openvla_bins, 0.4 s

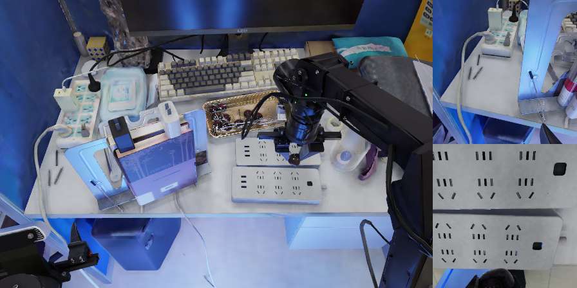R 171 29 716, 3 58 81, 100 0 -4, 26. L -286 158 560, -22 -56 80, 97 -20 13, 72. Camera 718, -1 -57 -82

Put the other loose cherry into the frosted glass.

159 113 131 128 128 128 71 152 104 113 121 125 122 186
